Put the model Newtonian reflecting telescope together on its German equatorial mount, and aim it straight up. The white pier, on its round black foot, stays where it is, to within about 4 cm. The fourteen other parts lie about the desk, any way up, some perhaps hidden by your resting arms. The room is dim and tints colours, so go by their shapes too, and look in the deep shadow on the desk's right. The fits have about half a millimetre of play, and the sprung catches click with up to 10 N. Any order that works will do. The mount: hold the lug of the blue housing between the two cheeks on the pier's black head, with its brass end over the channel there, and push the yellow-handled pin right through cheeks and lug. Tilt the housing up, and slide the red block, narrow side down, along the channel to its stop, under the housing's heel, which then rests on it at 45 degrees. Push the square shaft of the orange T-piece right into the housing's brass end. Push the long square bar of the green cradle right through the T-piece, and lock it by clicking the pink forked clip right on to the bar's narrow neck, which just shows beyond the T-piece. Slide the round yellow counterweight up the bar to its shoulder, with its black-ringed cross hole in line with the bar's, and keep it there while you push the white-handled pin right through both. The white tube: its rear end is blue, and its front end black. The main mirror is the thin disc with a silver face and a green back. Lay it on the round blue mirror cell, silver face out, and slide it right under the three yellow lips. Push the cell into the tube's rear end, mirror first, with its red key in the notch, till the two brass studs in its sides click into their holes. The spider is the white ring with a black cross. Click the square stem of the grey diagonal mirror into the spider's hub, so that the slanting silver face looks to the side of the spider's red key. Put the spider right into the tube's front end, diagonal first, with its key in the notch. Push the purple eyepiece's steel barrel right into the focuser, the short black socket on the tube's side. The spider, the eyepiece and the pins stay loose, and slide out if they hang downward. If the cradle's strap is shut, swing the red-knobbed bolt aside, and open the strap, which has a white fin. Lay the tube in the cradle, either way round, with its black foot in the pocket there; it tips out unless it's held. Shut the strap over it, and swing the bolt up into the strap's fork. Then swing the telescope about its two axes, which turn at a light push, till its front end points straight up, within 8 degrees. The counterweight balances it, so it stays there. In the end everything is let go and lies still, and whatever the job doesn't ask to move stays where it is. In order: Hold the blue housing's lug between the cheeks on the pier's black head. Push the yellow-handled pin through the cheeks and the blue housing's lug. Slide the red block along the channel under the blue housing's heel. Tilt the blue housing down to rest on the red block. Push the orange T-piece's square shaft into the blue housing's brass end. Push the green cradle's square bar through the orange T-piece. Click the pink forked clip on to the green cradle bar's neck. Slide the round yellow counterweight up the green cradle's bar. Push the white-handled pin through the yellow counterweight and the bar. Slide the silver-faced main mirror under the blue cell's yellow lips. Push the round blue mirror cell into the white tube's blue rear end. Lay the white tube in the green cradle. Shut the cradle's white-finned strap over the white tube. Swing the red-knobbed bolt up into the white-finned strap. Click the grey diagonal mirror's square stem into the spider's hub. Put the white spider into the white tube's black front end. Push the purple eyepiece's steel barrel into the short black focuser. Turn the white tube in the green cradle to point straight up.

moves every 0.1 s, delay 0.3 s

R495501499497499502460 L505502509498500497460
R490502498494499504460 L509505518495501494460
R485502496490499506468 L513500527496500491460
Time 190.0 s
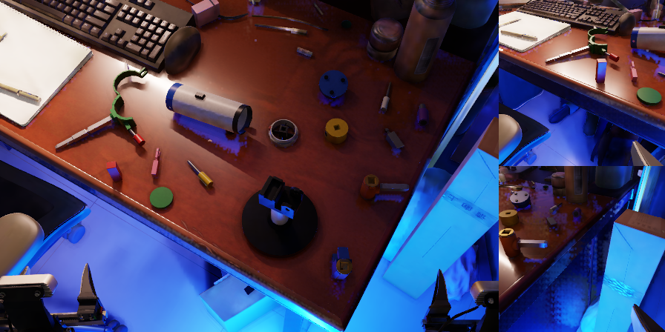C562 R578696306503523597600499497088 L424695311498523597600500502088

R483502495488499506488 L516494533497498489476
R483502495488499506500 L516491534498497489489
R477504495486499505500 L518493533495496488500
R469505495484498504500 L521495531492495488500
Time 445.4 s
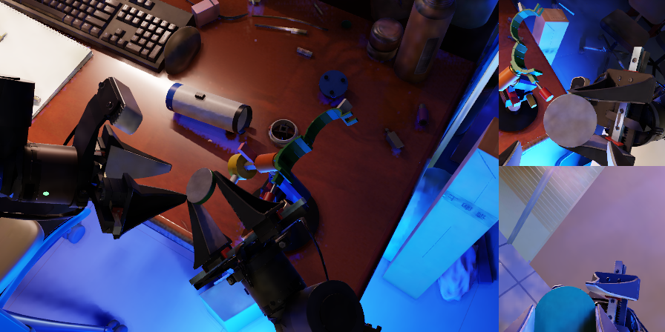C562 R485635315443469576426559468041 L480633313586549515537461416057

L506502502
L507503502
L505502502
L503501502
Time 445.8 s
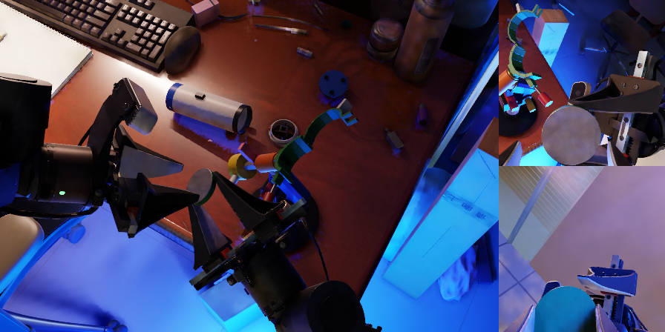C562 R485635314443469576426559468041 L482634314586549515537461416057

L503500502
L503500502
L503501501
L502501501
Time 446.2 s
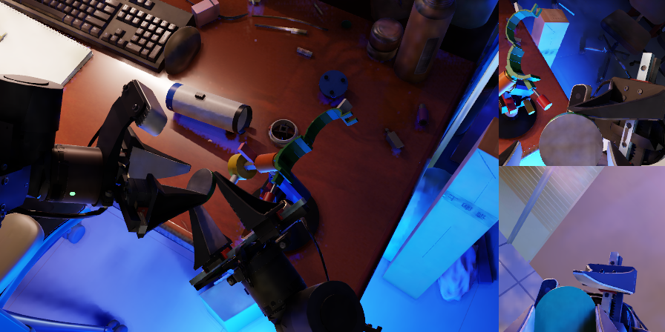C562 R485635314443469576426559468041 L484635314586549515537461416057

hold
hold
hold
L502498499502500500460
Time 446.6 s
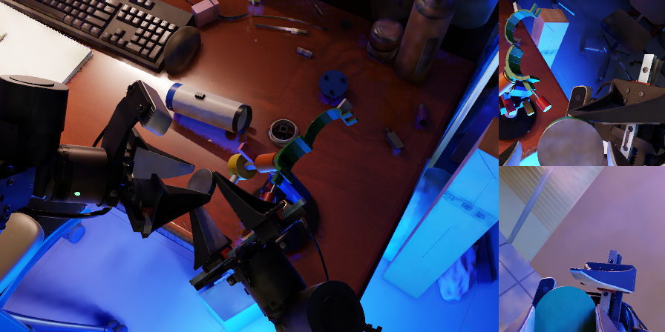C562 R485635314443469576426559468041 L485635314586549515537461416057

L502498498501500500460
L501499500501499500460
L500499501501499500460
L500499501501499500460
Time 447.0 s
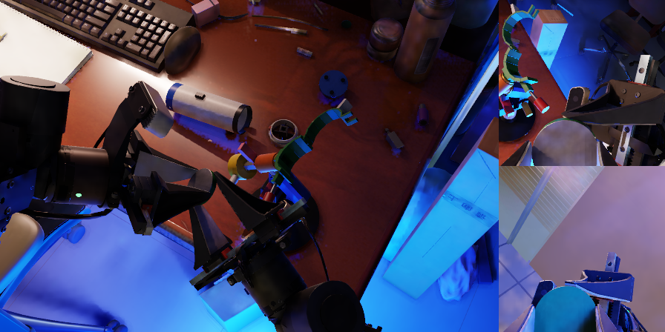C562 R485635314443469576426559468041 L485635314586549516537462415041

L500500501501500500460
hold
hold
hold
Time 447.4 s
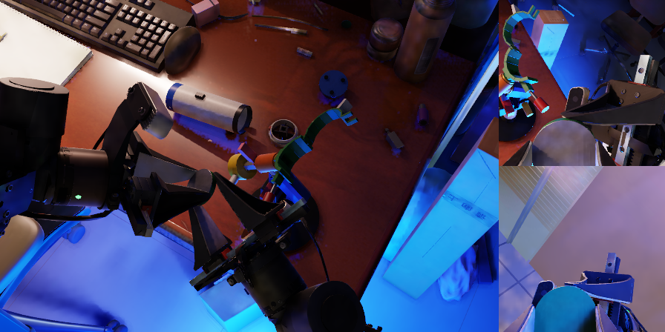C562 R485635314442469576426559468041 L485635313586549516538462416041

hold
hold
R500500501500501500517
R500500501500501500517
R500500501500500500515
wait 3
R505504494500500500516
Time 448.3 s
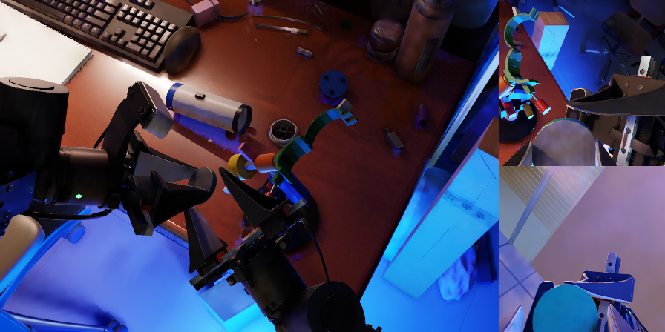C562 R485635314443469576425558468057 L485635314586548517538462415041

R510507486500500500516
R519510485502501496509
R526512488504502491500
R528514498506503486500
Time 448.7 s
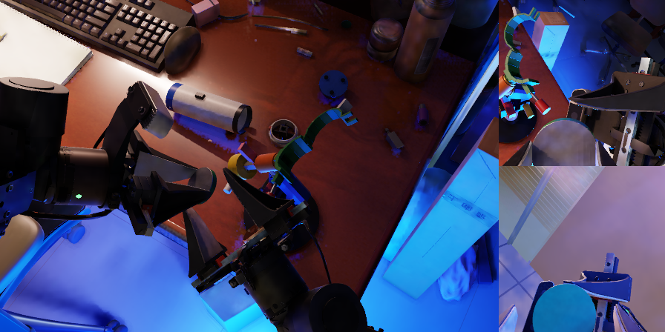C562 R487636312442470576426559467072 L485635314586548517538462415041

R525516505507503481500
R523518509508502478500
R522519510507502478500
R522520510506502478500
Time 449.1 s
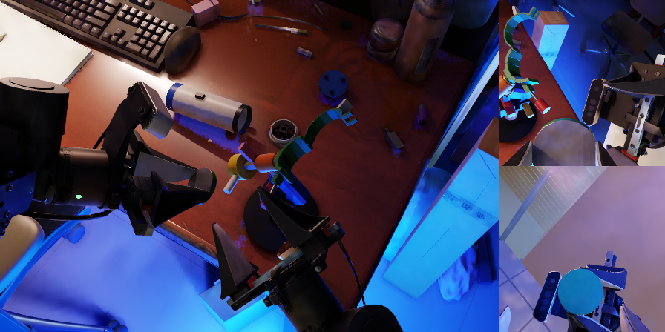C562 R498640310441473576434570473073 L485635314586549516538462415041

R522521511506503477500
R522522512506503477500
R521523513505503477500
R521524515505504478500
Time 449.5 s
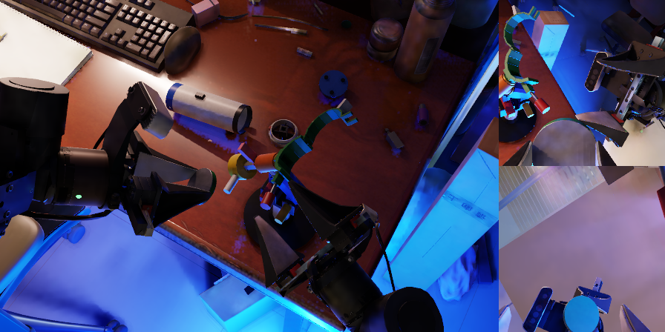C562 R507645314439483577453586482073 L485635314586549516538462415041

R521524516505504478500
R520525517505504478500
R519524517506504478500
R518526518505504477500
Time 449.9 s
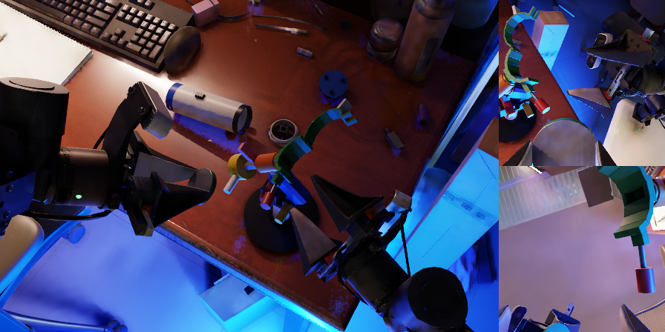C562 R516653320440495580477597488073 L485635314586549516538462415041

R518527520505503477500
R517527522505503478500
R516525524506503479500
R509515515504502486500
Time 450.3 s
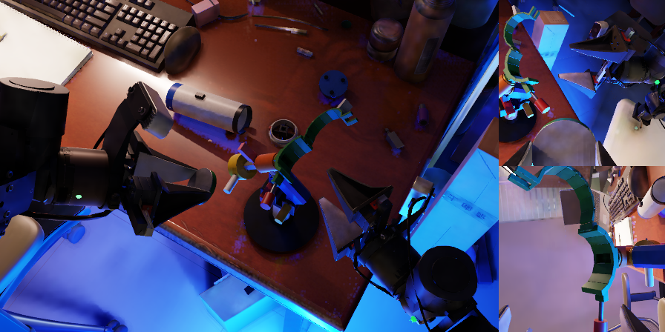C562 R524662327445507583503600494073 L485635314586549516538462415041

R508512516505501487500
R510516523505502484500
R509516519504502487500
R508515520505501487500
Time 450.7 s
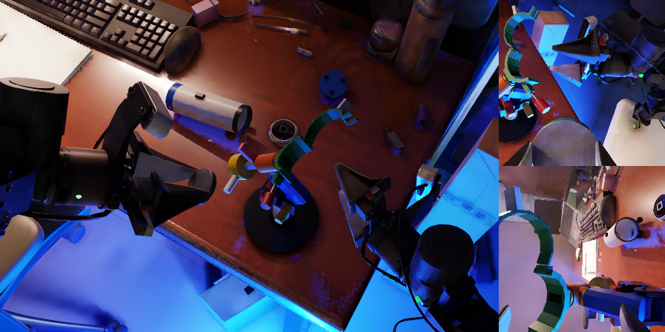C562 R529669334450515585523597497073 L485635314586549516538462415041

R508517525505501485500
R508516522504501486500
R507515523505501486500
R506517527506501485500
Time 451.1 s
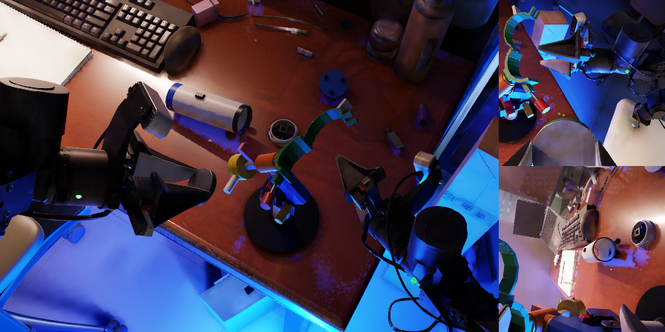C562 R533678342456522587540592498073 L485635314586549516538462415041

R506516524505501486500
R506515526505501485500
R506516530506501482500
R505513521504501486500
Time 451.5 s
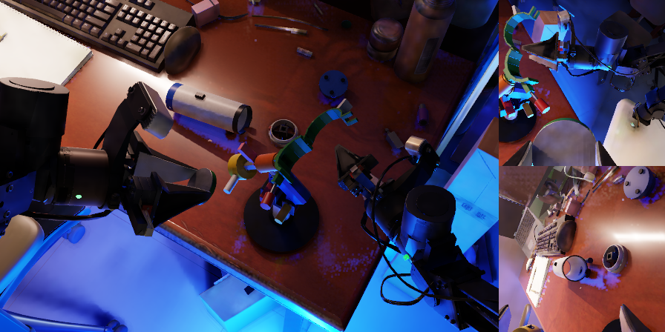C562 R536685351460527588555583500073 L485635314586549516538462415041

R504512521505502485500
R504514527506502482500
R504517530506503479500
R504515530506502478500
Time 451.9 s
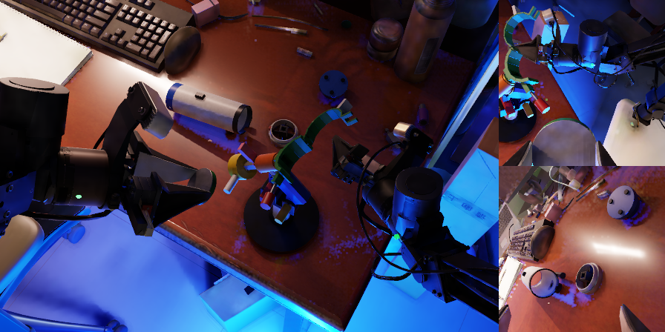C562 R537691360466529589569572503073 L485635314586549516538462415041

R503513529506502478500
R502513527506502478500
R501513526505503478500
R501512526505503478500
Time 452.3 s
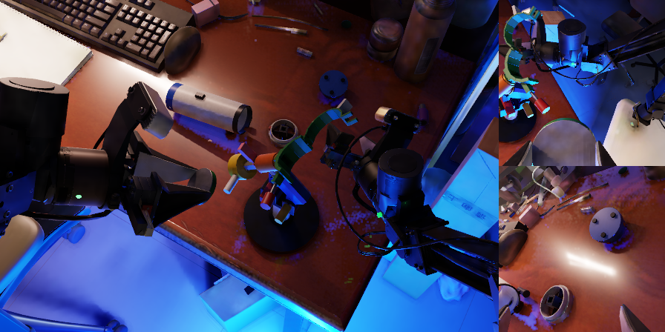C562 R538697372476532592586551504073 L485635314586549516538462415041

R501512525504503478500
R501513525503503478500
R501513525502503478500
R501512522501503480500
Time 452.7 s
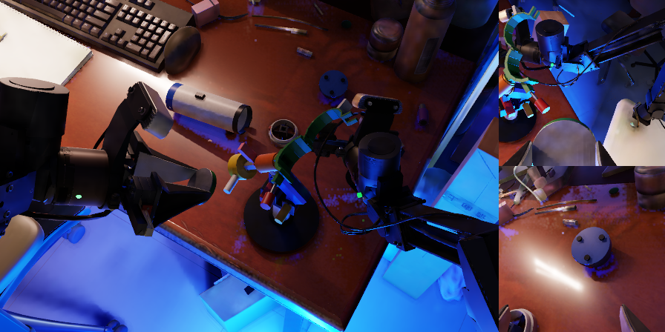C562 R539702382487532594596527504073 L485635314586549516538462415041

R502510516501502485500
R501508512500502488500
R501506511500502490500
R501505510500502492500
